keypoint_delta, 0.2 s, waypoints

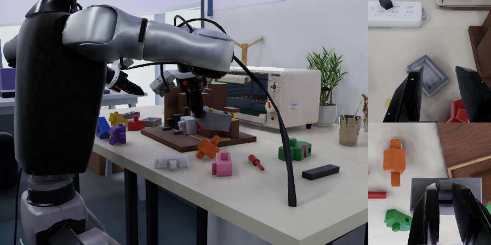R 29 139 857, 17 96 20, -27 -15 95, 14. L -140 127 1160, 74 49 46, 53 -2 -85, 33. Camera 236, 0 19 98, 100 0 0

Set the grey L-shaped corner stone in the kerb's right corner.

R484511531523491512525498483 L500500500503500496498500503
